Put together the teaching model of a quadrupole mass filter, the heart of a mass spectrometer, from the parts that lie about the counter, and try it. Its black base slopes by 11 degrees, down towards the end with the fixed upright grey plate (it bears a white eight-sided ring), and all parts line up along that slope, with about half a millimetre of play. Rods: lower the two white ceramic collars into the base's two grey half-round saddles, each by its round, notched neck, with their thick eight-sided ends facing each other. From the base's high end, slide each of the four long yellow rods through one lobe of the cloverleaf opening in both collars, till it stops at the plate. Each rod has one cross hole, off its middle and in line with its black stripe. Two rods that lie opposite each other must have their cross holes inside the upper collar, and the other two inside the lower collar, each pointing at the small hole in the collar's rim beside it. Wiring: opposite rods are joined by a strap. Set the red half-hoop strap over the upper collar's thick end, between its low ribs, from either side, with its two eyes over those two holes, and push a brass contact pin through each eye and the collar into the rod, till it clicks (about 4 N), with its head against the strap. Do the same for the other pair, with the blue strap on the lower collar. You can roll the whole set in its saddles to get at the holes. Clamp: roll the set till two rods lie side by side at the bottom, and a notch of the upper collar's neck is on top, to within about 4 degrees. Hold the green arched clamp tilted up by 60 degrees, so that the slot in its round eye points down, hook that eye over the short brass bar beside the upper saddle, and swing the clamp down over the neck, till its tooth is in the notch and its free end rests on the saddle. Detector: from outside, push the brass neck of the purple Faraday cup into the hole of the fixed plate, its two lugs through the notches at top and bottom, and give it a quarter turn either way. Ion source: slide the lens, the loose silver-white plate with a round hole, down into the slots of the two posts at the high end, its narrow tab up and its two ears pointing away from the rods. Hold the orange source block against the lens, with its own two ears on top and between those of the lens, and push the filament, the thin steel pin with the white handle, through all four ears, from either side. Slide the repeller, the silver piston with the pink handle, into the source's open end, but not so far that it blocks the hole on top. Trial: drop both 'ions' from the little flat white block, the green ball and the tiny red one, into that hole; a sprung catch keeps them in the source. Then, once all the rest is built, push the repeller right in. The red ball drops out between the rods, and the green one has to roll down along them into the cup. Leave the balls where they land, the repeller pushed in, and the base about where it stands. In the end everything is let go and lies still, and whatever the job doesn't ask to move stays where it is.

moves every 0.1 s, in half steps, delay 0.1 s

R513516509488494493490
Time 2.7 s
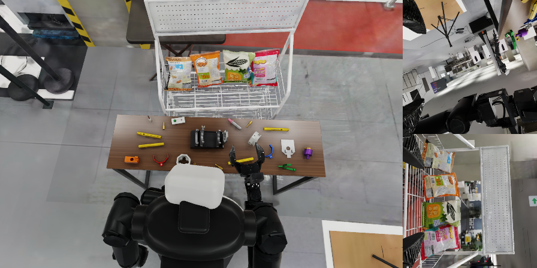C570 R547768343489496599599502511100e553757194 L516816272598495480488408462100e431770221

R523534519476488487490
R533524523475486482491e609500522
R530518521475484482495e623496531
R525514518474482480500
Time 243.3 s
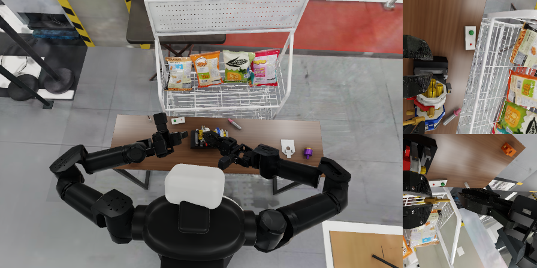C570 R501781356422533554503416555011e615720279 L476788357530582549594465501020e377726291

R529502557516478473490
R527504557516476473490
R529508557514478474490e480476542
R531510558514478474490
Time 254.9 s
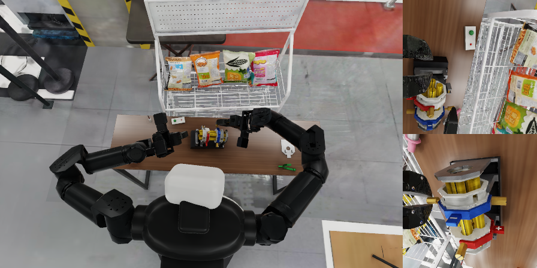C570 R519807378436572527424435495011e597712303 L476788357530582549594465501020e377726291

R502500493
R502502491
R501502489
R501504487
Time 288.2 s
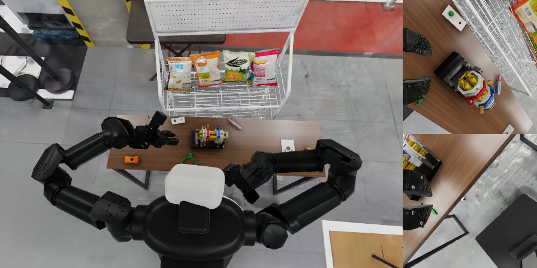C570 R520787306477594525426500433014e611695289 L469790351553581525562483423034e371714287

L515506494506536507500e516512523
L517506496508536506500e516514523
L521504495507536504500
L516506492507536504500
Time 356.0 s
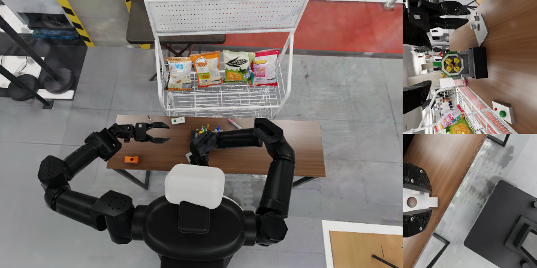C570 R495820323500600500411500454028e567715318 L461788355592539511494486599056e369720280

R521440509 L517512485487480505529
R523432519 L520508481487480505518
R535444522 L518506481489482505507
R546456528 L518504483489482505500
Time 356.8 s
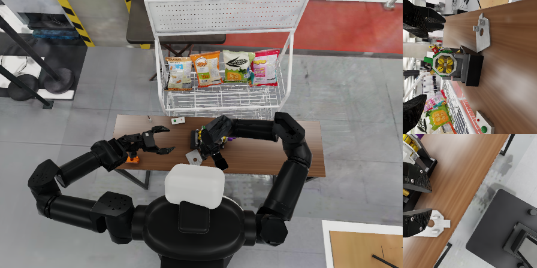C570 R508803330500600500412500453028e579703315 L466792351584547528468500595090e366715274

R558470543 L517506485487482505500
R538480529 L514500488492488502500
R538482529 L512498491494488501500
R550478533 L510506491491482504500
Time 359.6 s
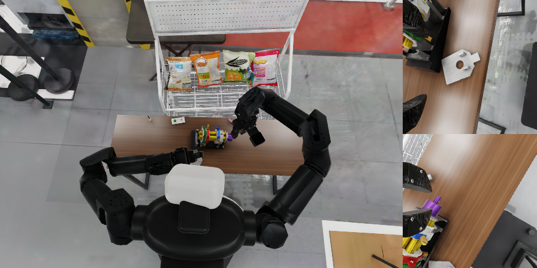C570 R544788353500600500411500454028e591692308 L486806334509593536401514490090e394744296

L527526483481470505500
L523530486481470505500
L519530487483472506500
L515522492489482505500e536500522
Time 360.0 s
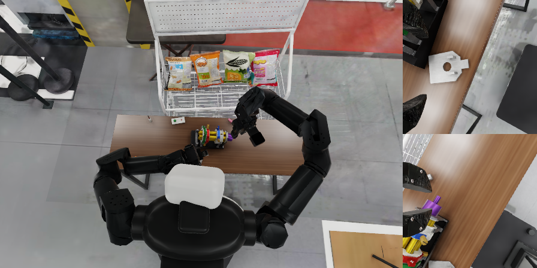C570 R544788353500600500411500454028e591692308 L489811331498597524406506467090e406751299

L511520495492490502500e520488524
L503516503497492503500
L501516504497494503500
L502516501497494503500
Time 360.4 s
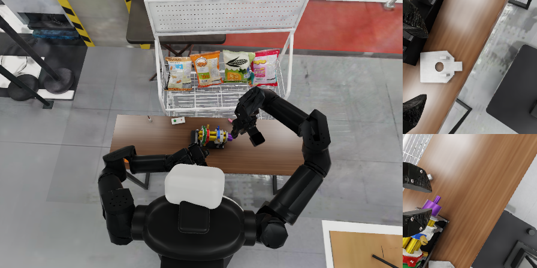C570 R544788353500600500411500454028e591692308 L491815330494598518409502458090e410750302

Re498490500 L502516500496494501500e509484518
Re498488500 L502514500496494501500e508480523
L498512507
L501508504500498502500
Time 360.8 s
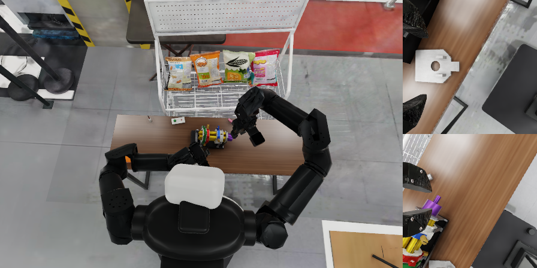C570 R544788353499600500411499454028e591691308 L491818330493599515411500454090e412749304

L502504500
Le503490512
Le502490510
hold
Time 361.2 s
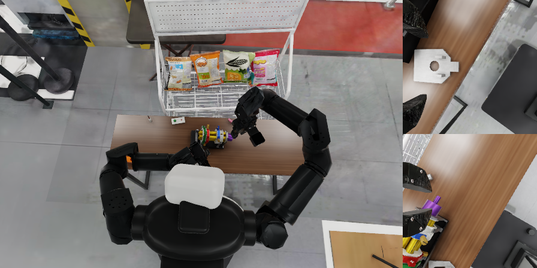C570 R544788353500600500411500454028e590691308 L491819330492599515411500454090e413748305

hold
hold
L499516502
L497530505
L493534504500500502500
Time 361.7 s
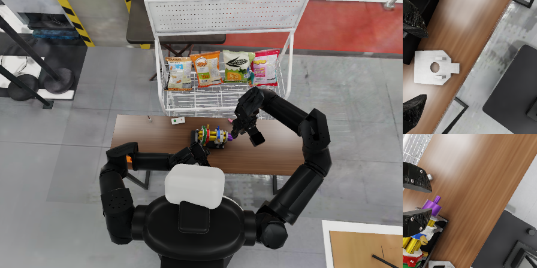C570 R544788353500600500411500454028e590691308 L491820331493598516411501454090e413748305

L493528504e502492508
L497522503e503488512
L497516505
L499514504
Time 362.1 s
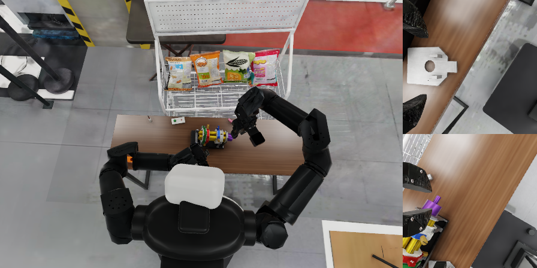C570 R544788353500600500411500454028e590691308 L490825331492598516411500454090e413747306

L499510502
L498512500
L498514500e502490510
L498516500e505488511
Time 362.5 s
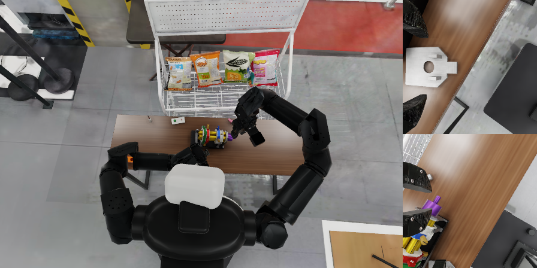C570 R544788353500600500411500454028e590691308 L490827332492598516411500454090e413747306

L497508505502500501460
L499504502500498500460
L500502500500500500460
L500502500500500500460
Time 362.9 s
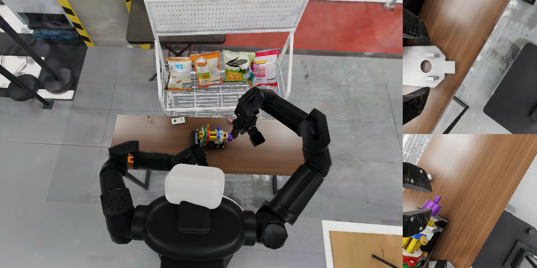C570 R544788353500600500411500454028e590691308 L490828332492598516411501454067e413746307

L495504495499500502460
L493504496499500502460
L493504496499500502460
L493504496499500502460
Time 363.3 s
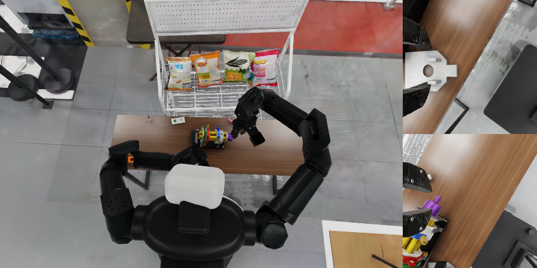C570 R544788353500600500411500454028e590691308 L491827332493598517411501454055e414746307

L495504495
L495504495
L495504495
L495504495
L495504495
L495504495
L495504497
L497504497
L497504497498500500536
L495504497498500500536
L496504499500498500532
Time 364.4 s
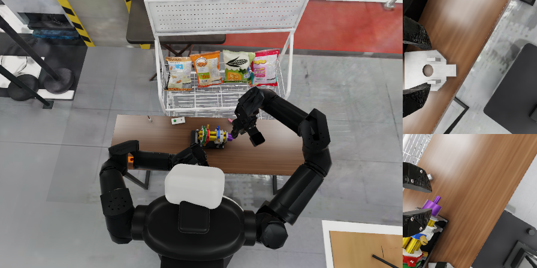C570 R544788353500600500411500454028e590691308 L490828332492598516411500454065e413746307

L501500504502498500517
L502500501500500500505
hold
L503498503
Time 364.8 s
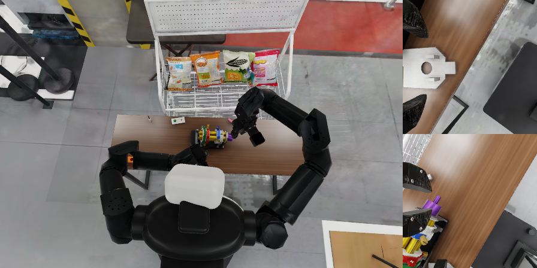C570 R544788353500600500411500454028e590691308 L489828331491598516411500454090e413746307

L503496505
L503496505
L504482501
L505470497
L507462496
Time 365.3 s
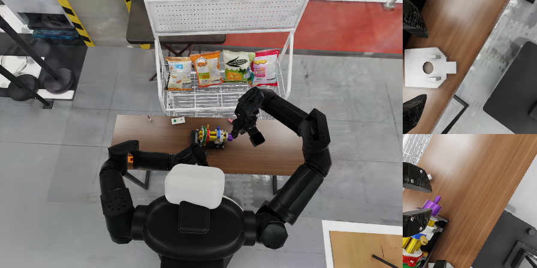C570 R544788353500600500411500454028e590691308 L489826331491598515411499454090e413745308

L505462497
L503462497e499472521
L505460497e500466525
L502474500
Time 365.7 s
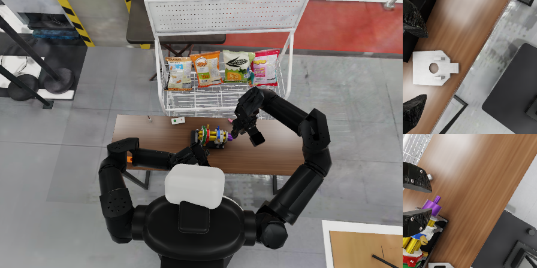C570 R544788353500600500411500454028e590691308 L490819330491598515412499453090e413742310

L502490500
hold
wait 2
L499506496500496500500
L497510495500494498500
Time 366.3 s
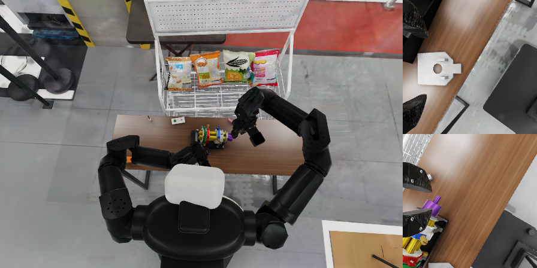C570 R544788353500600500411500454028e590691308 L491817330491598516412500453090e413740311

L496512491500494498500
L495508495e501492506
L499504496e504488509
hold
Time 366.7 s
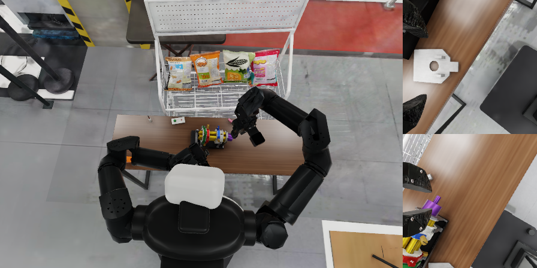C570 R544788353500600500411500454028e590691308 L490819329492599515413500450090e413740311

hold
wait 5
L497516503
L495530505
L489534505501498504500
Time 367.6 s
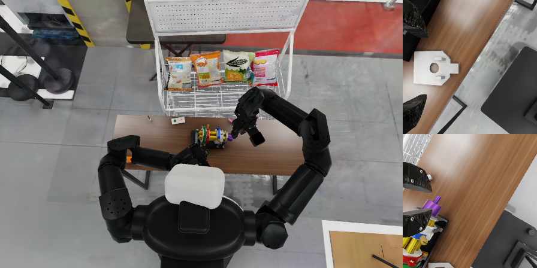C570 R544788353500600500411500454028e590691308 L490820330493598516413501451090e413739312

L491528504e505498503
L497524503e505494505
L495518505
L495516505
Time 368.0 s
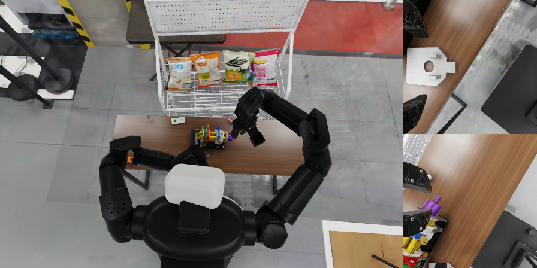C570 R544788353500600500411500454028e590691308 L489825330491598516413501450090e414740312

L497510503
L496512501
L497514503
L494516501
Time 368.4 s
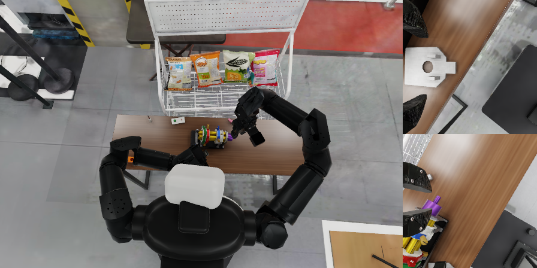C570 R544788353500600500411500454028e590691308 L489828331491598517413501450090e415741312

L496512501
L498506500498500500460
L498502500498500500460
L499502502500500500460
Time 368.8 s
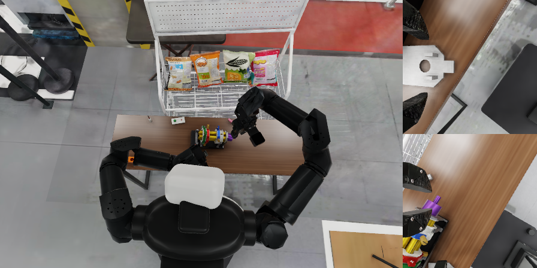C570 R544788353500600500411500454028e590691308 L489829331491598516413500450069e415741311

L497502503500500500460
L489510497499500502460
L488510495499498502460
L489510497499498502460
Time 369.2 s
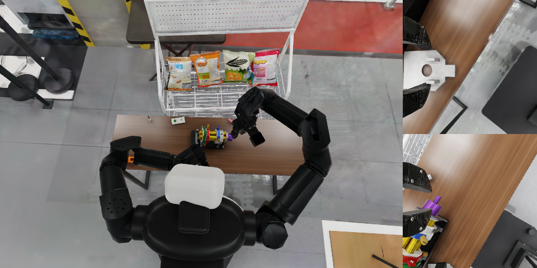C570 R544788353500600500411500454028e590691308 L490827332492598517413502451057e415741312

L488510495499500502460
L488510495
L489510497
L489510497
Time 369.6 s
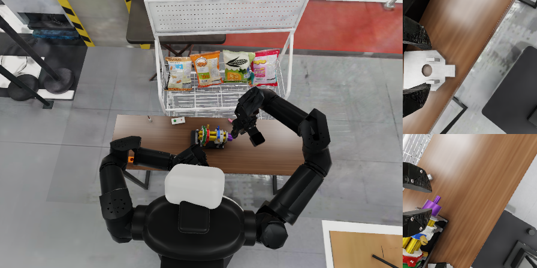C570 R544788353500600500411500454028e590691308 L490827332492598517413502451057e415741311

L489510497
L488510495
L488510495
L489510497
L489510497
L489510497499498502535
L488510495499498502535
L488510495499498502531
L494504500499500502516
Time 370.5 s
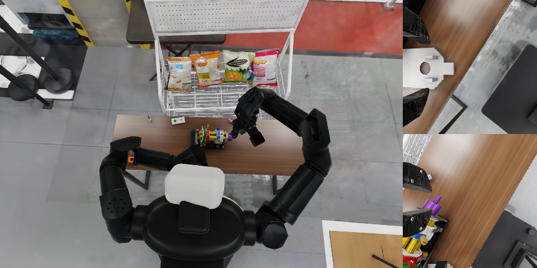C570 R544788353500600500411500454028e590691308 L489828331492598516413501450080e415741311

L494502501500500502505
L495502503
hold
hold
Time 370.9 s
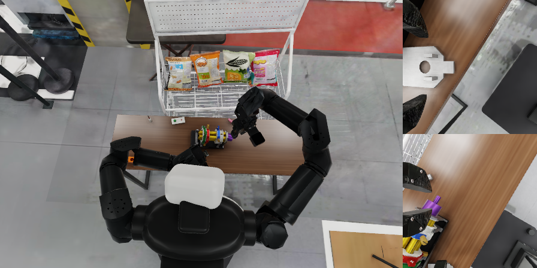C570 R544788353500600500411500454028e590691308 L489829331491598516413500451091e415741311

L500486498
L501470496
L505462497
L504462499
L502462500
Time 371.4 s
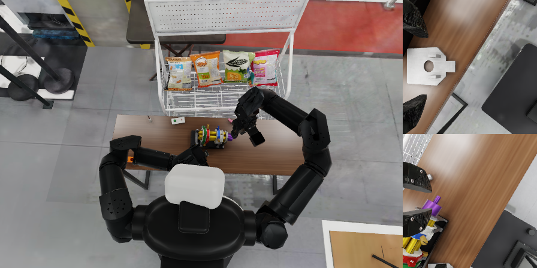C570 R544788353500600500411500454028e590691308 L489824329491598516413500451091e415739312

L501462498
L502476501e500476515
L501490504e501482510
L499496502
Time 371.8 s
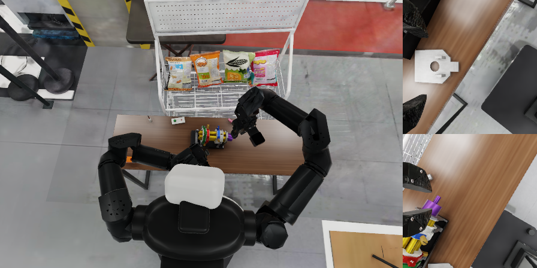C570 R544788353500600500411500454028e590691308 L490818329491598516413500450091e414736314

hold
hold
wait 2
L497504503498496499500
L495508503498494499500
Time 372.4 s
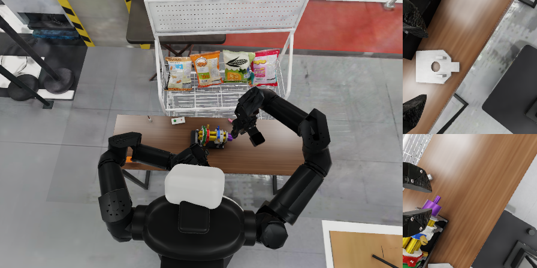C570 R544788353500600500411500454028e590691308 L490818329491598516413500450091e414736315

L495506503
L498504500
hold
hold
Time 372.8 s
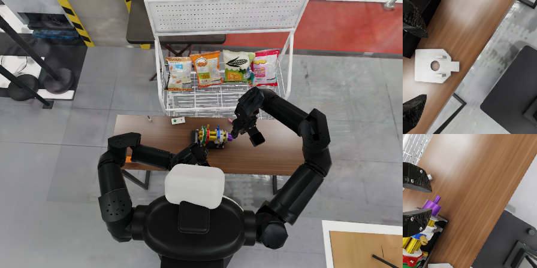C570 R544788353500600500411500454028e590691308 L489819329491598515414500448091e414736314

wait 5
L497516505
L496530509
L493532506500500502500
L494526501
L500522498
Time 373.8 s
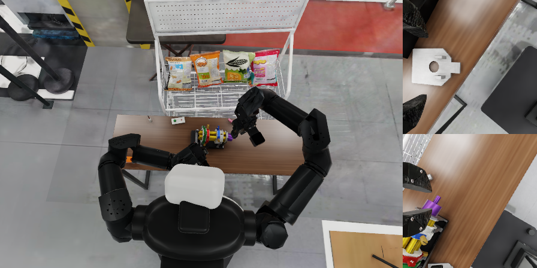C570 R544788353500600500411500454028e590691308 L488823331491598516415501448091e414738313

L500520498
L500516498e505496503
L500510498e503494505
L499508502
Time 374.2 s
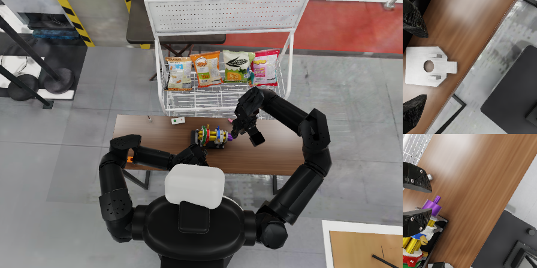C570 R544788353500600500411500454028e590691308 L488827331491598516415500448091e415738313

L499512502
L498516499
L499510496
L501504496498502500460
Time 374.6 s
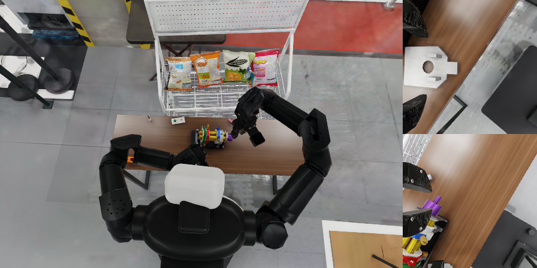C570 R544788353500600500411500454028e590691308 L488829332491598516415501448091e415739313

L501500498500502500460
L502500500500500500460
L501500498500500500460
L501500498500500500460
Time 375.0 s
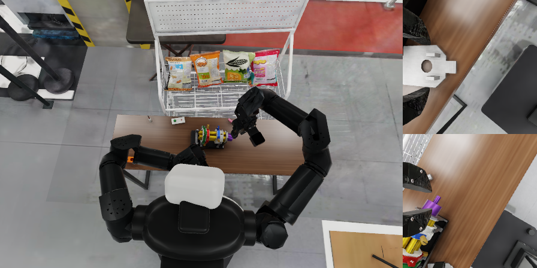C570 R544788353500600500411500454028e590691308 L488829332491598516414500448072e415739313

L501500498500502500460
hold
hold
hold
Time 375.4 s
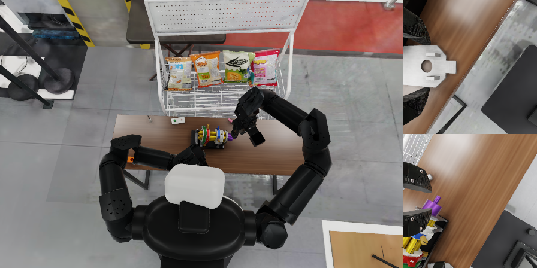C570 R544788353500600500411500454028e590691308 L488829332491598516414501448072e415738313

hold
L505474497497498495490
L511446495494494491490
L519428503491486482490
L526426506487482474490
L523432511484480471490
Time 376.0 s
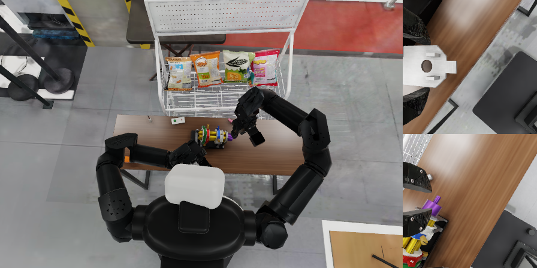C570 R544788353500600500411500454028e590691308 L491819330499600510418504444072e411736313

L521438511484480471490
L518442514486478470490
L518444514486480470490
L514446515484480471490
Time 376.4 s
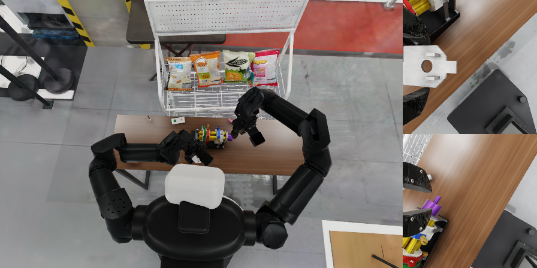C570 R544788353500600500411500454028e590691308 L495807332519598499428513432072e403736309

L513448517484480471490
L510450522484480471490
L510452522484478471490
L505456528485478473490
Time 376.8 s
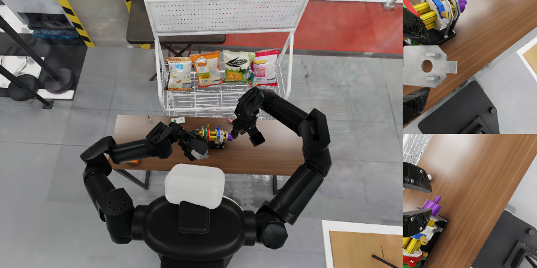C570 R544788353500600500411500454028e590691308 L499797334539592492441518421072e397738304

L505458528483480473490
L503458534483478473490
L503460536484478471490e488524470
L500464539484478471490e492526469
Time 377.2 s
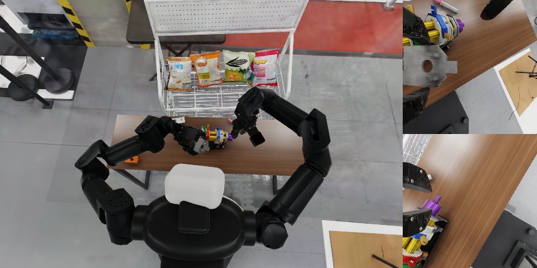C570 R544788353500600500411500454028e590691308 L501788339558581488456518412072e393741299

L498468540482478471490
L495472547483478473490
L494478551483478473490
L493494553484480471490
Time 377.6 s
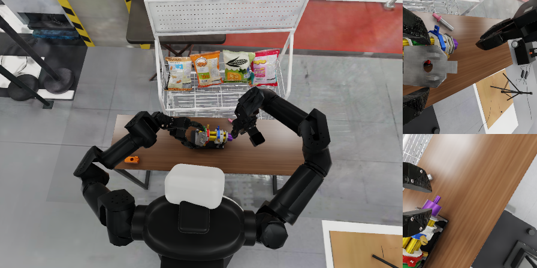C570 R544788353500600500411500454028e590691308 L501782347574566489473514405072e392745294

L489508554484480471490
L485532545481480474490
L486540533484482477490
L489538521487486483490
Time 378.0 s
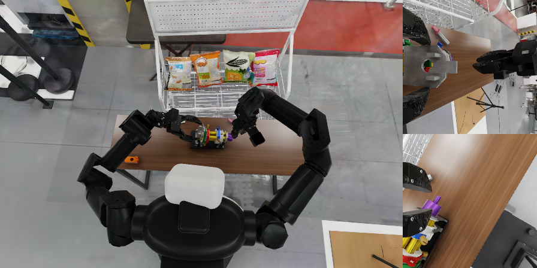C570 R544788353500600500411500454028e590691308 L499784357587549493488508401072e394750289

L491530513491490488490
L494524510493492489490
L495522505494494491490
L495518505494494493490
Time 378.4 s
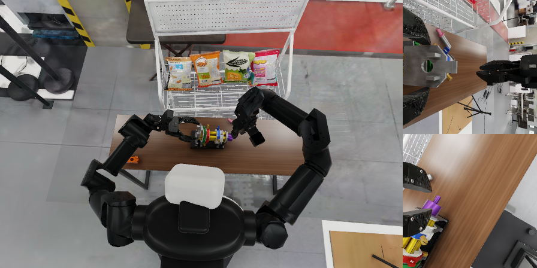C570 R544788353500600500411500454028e590691308 L497790359591541496495503400072e396754286

L497514505497494495490
L497512505497496495490
L497512503497496495490
L497512505497496495490
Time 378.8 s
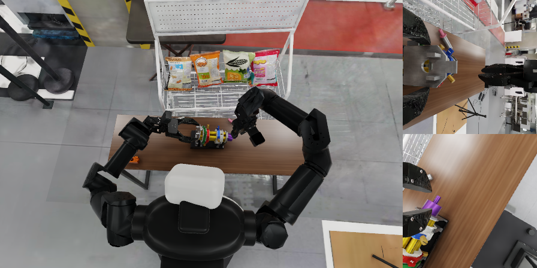C570 R544788353500600500411500454028e590691308 L497793360593538498498501400072e397756285

L497510505497496495490
L499506502
hold
hold
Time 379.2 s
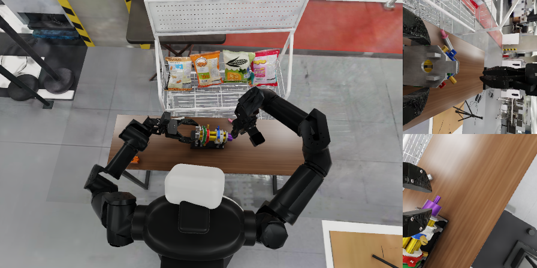C570 R544788353500600500411500454028e590691308 L497795360593536499499499400072e398757284

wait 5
L500502500
L502504500500502502490
L504506499
L504506499
L501508498
